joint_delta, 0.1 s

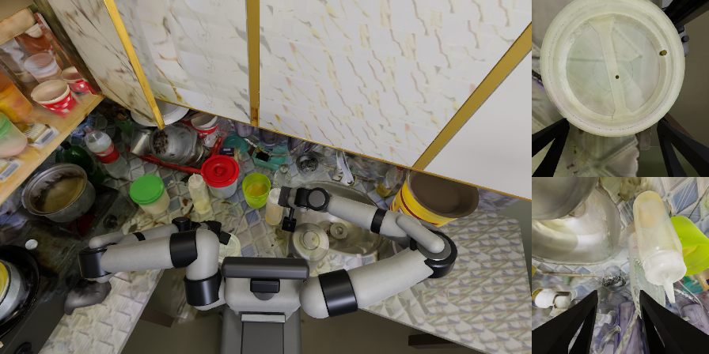R joints -102 69 -93 -138 -30 -9 -65, 322 -105 274, 41 -9 -91, 22 98 0, 43. L joints -35 90 -71 -133 -14 12 -46, 243 213 26, -7 -24 -97, -95 31 -1, 89. Camera -149 10 1167, 54 -1 -84, 1 -100 2

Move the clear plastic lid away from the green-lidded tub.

R500500500500500500500501 L437544519461525466434495
